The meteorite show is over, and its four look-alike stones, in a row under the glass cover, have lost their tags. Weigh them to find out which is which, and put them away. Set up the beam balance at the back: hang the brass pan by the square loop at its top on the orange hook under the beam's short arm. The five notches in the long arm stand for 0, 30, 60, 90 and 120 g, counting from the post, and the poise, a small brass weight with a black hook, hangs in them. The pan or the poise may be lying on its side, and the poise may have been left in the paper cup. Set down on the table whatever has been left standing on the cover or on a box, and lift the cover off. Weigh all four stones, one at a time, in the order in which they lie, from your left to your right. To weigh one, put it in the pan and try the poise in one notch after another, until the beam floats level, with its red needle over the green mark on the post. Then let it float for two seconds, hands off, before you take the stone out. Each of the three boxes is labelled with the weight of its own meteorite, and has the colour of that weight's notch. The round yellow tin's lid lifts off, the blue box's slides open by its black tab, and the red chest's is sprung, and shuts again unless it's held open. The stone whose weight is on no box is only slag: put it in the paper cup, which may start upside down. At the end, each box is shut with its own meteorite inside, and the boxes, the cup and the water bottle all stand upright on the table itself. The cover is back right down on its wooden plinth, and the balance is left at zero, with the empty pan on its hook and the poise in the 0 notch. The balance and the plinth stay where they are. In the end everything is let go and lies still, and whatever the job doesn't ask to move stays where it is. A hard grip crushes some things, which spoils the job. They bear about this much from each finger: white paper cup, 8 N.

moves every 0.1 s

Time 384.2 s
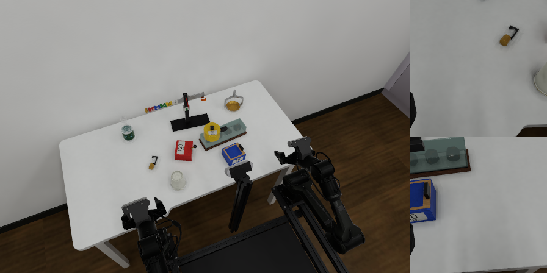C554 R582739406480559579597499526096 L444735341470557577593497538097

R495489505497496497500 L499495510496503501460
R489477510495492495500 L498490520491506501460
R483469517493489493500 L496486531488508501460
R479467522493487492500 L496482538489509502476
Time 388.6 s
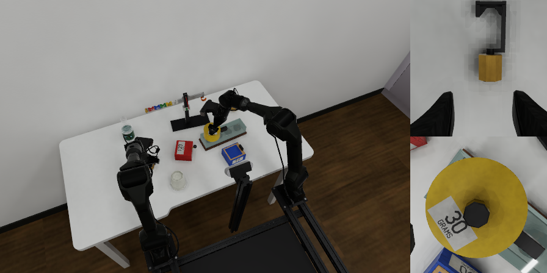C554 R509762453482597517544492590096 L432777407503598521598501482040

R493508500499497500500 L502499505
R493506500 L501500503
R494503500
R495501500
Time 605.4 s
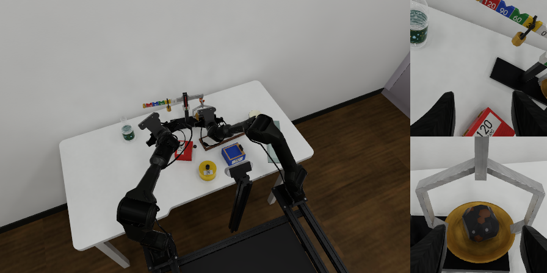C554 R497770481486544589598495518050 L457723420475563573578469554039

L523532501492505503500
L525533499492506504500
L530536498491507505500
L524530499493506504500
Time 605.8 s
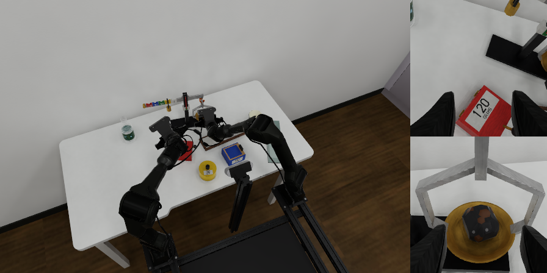C554 R497770481486544589598495518050 L465732419479567571583474549039

L524530498493506504500
L525532496493507504500
L531535495492509504500
L524530496493507504500
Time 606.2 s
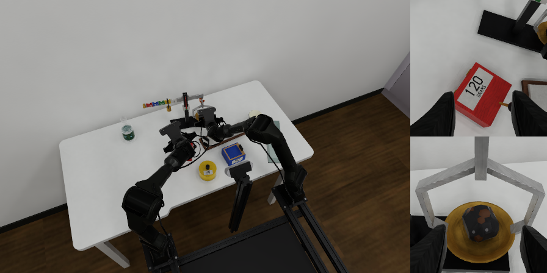C554 R497770481486544589598495518050 L474740416483571569588479543039

L524529494493507504500
L525530490493508505500
L529534487492510505500
L523529489493508504500
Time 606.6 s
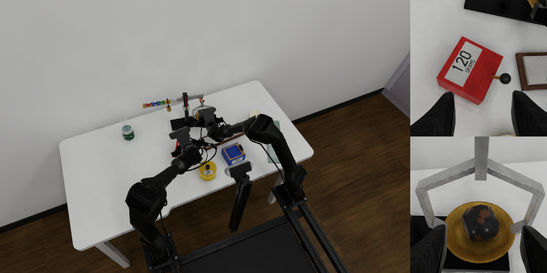C554 R497770481486544589598495518050 L482747413487574566592485536039

L523529487494508505500
L524530485494508505500
L528533482493510506500
L521528486494507505500
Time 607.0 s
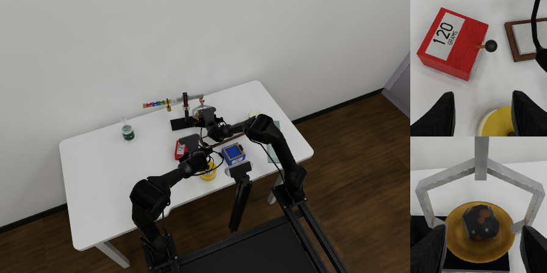C554 R497770481486544589598495518050 L490755407491577563596490527039

L521528486494508505500
L521527485494508505500
L522528485494508505500
L519526487494507505500
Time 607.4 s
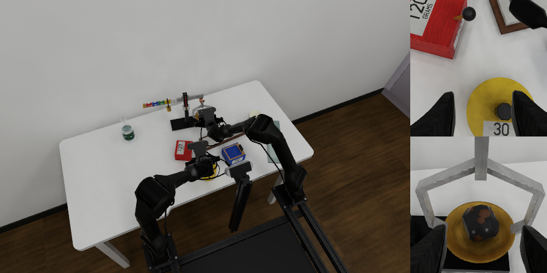C554 R497770481486544589598495518050 L498761402494580560598494518039

L513521490495505504500
L509518492496504504500
L507516492496503504500
L506516493496503504500
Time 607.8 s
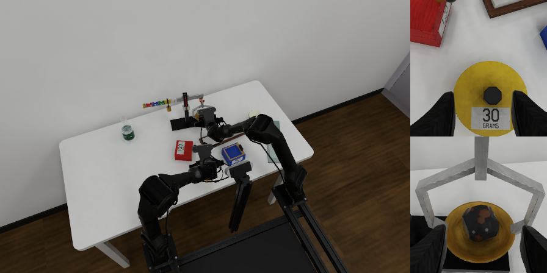C554 R497770481486544589598495518050 L501765399496581558599496513039

L505515494497502504500
L504514494497502503500
L504514494497502503500
L504514495497502503500
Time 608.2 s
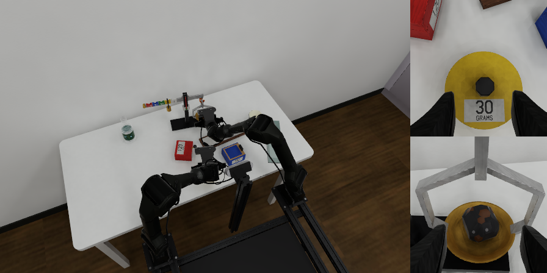C554 R497770481486544589598495518050 L503767398497582557599497510039

L503513496497501504500
L501511497498501503500
L499508498498500503500
L498507499
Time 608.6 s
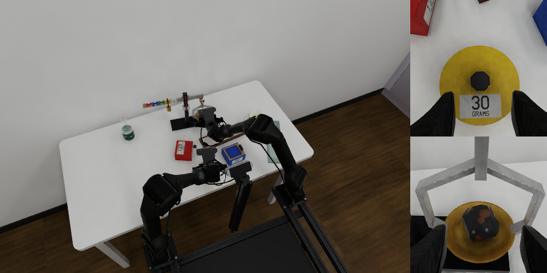C554 R497770481486544589598495518050 L504768397497582556600497509039

L498507499498500503500
L498507499498500503500
L499505499
L499503500
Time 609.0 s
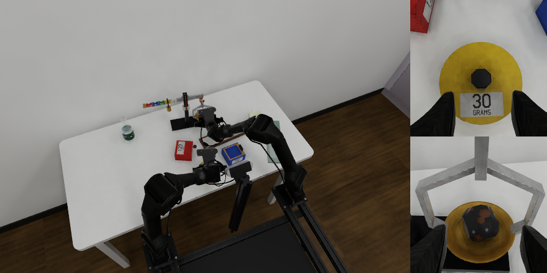C554 R497770481486544589598495518050 L504769397496583555600499509039

hold
hold
hold
hold
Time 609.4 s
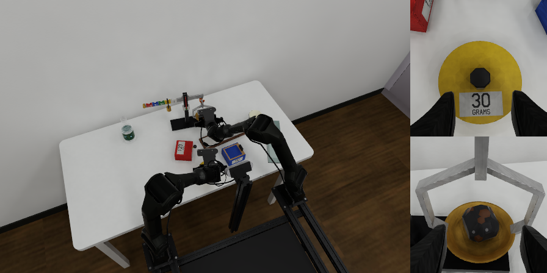C554 R497770481486544589598495518050 L504770397496583555600499508039

hold
hold
hold
hold
R497508509 L499508506
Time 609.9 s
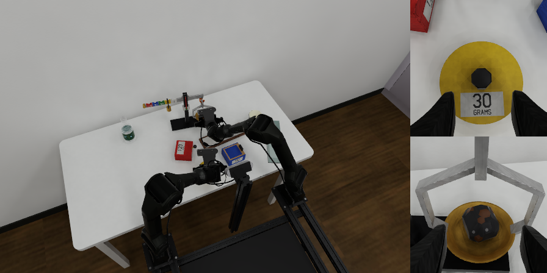C554 R497770481486544589598495518050 L504770397495583555600500509039

R495515517 L498517512501499500500
R495515516 L499515511
R496519517 L501512512
R496519517 L502509510
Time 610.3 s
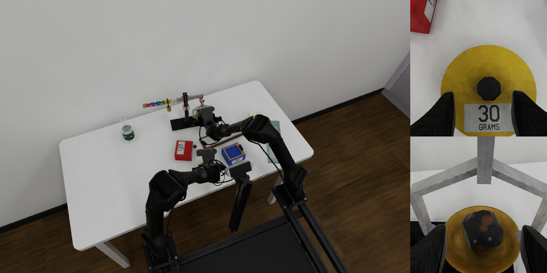C554 R496774485486543589598495518050 L503775400493583555599502510039

R494519518 L503508509
R496515513 L503505507
R497514511 L503505507
R497512510 L502506508
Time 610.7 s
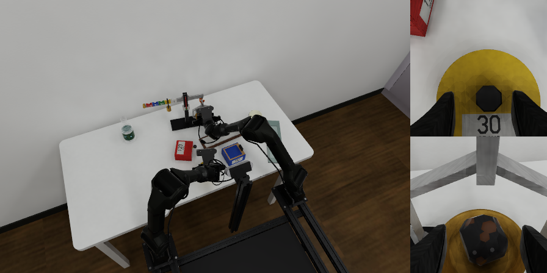C554 R495777489486543589598496518050 L503777402493583555599502510039

R497512510 L502507508
R498510507 L503504506
R498510508 L503501504
R498510508 L503500503
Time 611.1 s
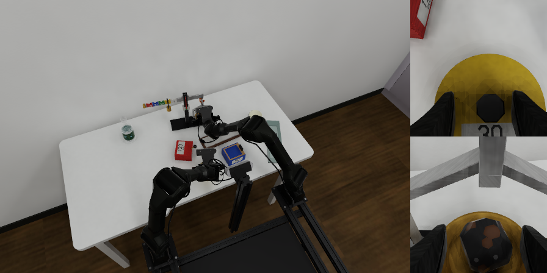C554 R494778491486543589598496517050 L503779403493583555599501510039

R497511509 L503499502
R498511509 L503499502
R499509507 L502499501
R500508504
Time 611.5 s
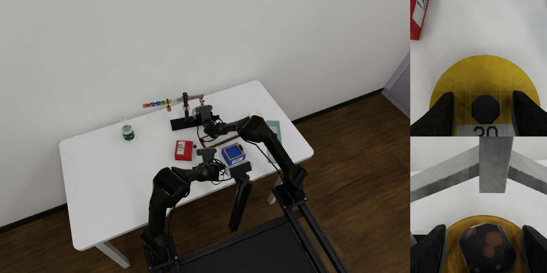C554 R493780493486543589598497517050 L503779403495583555600500509039

R500507503
R499506502
R499506502499498498472 L500500500500500500470
R499506502499498498472 L500500500500500500470
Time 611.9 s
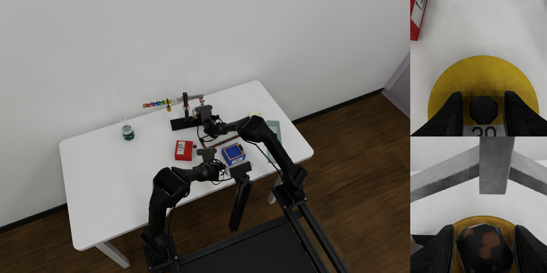C554 R493780493485544589598496518039 L504779403495583556600500509023

R500506501499499498484 L500500500500500500483
R501504501499500499484 L500500500500500500493
R500502501500500499484 L500500500500500500493
R500501500 L500500500500500500493
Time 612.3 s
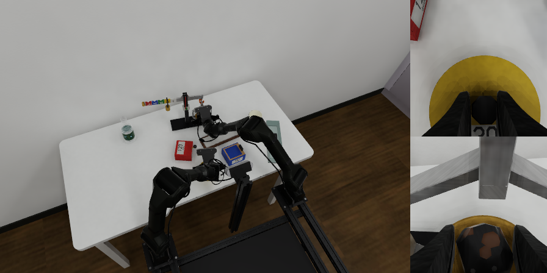C554 R493781493485544588598495519039 L504779403495583556600500509018

hold
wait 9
R501493500 L500495500
R502486500 L500489500
R501480499 L500478500
